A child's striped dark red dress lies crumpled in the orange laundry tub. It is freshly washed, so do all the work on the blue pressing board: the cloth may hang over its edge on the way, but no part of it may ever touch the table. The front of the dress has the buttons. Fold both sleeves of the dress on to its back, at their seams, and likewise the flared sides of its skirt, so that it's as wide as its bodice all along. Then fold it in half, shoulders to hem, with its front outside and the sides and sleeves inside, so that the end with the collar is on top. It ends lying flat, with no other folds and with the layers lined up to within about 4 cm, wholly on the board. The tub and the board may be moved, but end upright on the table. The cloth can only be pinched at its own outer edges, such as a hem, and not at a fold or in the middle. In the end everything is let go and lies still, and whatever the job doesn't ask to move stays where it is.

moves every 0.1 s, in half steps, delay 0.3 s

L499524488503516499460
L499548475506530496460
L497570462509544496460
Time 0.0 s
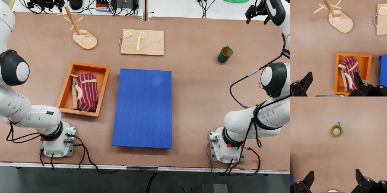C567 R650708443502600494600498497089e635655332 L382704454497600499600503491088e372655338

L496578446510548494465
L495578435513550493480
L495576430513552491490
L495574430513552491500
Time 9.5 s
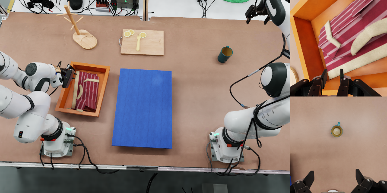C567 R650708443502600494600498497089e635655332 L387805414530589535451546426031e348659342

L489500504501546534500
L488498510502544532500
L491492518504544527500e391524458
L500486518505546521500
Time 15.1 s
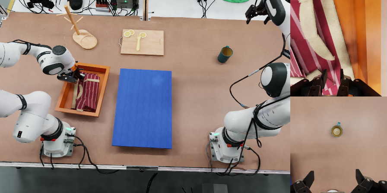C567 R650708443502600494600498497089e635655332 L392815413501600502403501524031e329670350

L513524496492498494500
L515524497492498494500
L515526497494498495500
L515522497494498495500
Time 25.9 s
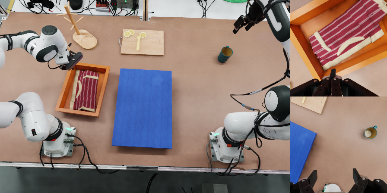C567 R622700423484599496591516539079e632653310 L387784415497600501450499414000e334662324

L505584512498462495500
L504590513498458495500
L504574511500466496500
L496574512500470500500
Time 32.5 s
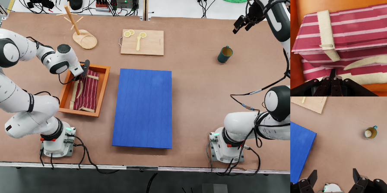C567 R622700423484599496591516539079e632653310 L390821419498600502484501401000e355664359

L517500480495498497500
L514500480
L505500485
L497500492
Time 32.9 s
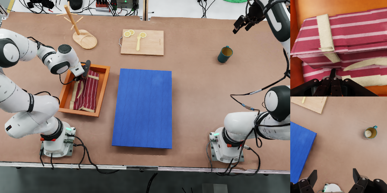C567 R622700423484599496591516539079e632653310 L393821418499600501484501401000e355664359

L491500495
L490500497
L489500499
L491500500
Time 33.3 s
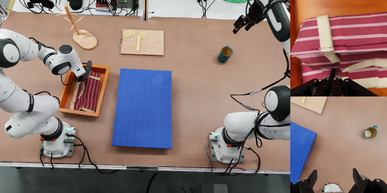C567 R622700423484599496591516539079e632653310 L394821416500600500485500401000e355664359

L491500500
L491500500
L491500500
L491500500
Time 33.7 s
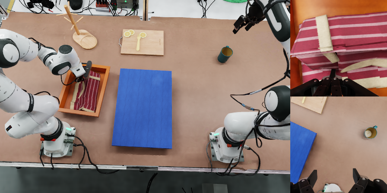C567 R622700423484599496591516539079e632653310 L394821416500600499484499401000e355664358

L491500500
L493500501
L493500501
L493500501
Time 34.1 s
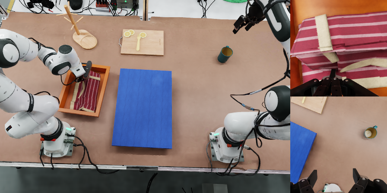C567 R622700423484599496591516539079e632653310 L394821416500600499484499401000e355664358

L496504500
L498506499
L499510497
L501514498
L501514498
L502514496
L510514494
L518514491
L526514489
L534514486
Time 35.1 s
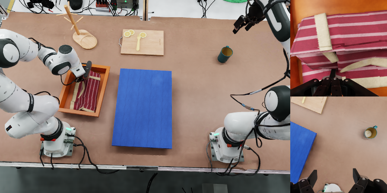C567 R622700423484599496591516539079e632653310 L394821416500600499484499401000e355664359

L542514483
L548514480
L557514477
L563514474
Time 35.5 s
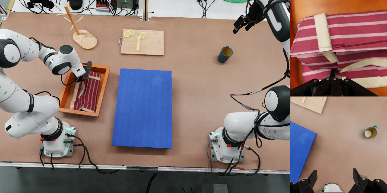C567 R622700423484599496591516539079e632653310 L394821416498600499484499401000e356664359

L562514475
L559516476501500494500
L548494482501500494500
L536472487500502491500
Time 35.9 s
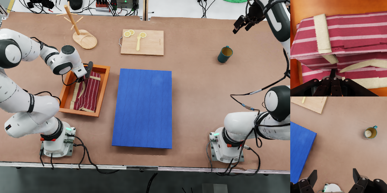C567 R622700423484599496591516539079e632653310 L395821415496600499484499401000e357663358

L527452491500510491532e506474449
L504434505503522495532
L482428522507534499531
L470430528510544503518
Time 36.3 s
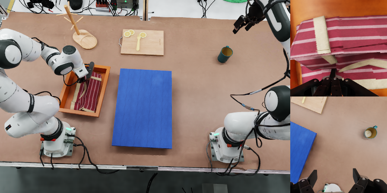C567 R622700423484599496591516539079e632653310 L399819412500600496483496402001e357662356

L473442527511550505507
L481454524508552506500
L491470522507552504500e478498482
L502480523504554500500e465506498
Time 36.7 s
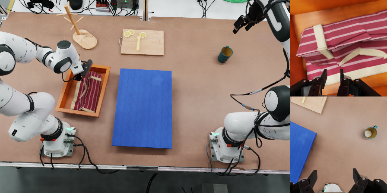C567 R622700423484599496591516539079e632653310 L396809415501600497463497407032e356659348

L509484527505556498500
L518486531506556496500
L521486533505556494500
L521490533504556493500
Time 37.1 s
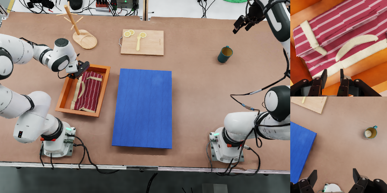C567 R622700423484599496591516539079e632653310 L392807415497600497440496420032e356658344

L522492531504556493500
L524492532505556491500
L525492531505556491500
L524494532504558493500
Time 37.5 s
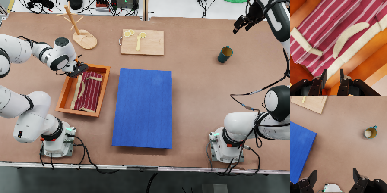C567 R622700423484599496591516539079e632653310 L391807417496600497420495440032e352659345

L524494532504558493500
L526494533504556493500e430536527
L526494533504556493500e430538527
L526494533504556493500
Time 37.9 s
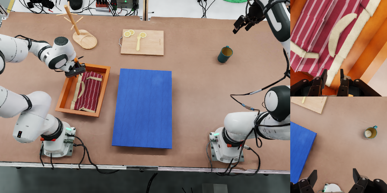C567 R622700423484599496591516539079e632653310 L391807418496600497405496469032e346661346

L527496536505556491500
L525496535505556491500
L525496535504556493500
L525496535504556493500
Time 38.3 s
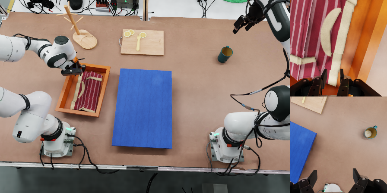C567 R622700423484599496591516539079e632653310 L390807419496600497400496497032e340664348

L525496535505540494500
L526496533505524494500
L524496528507512495500
L522496527507506495500
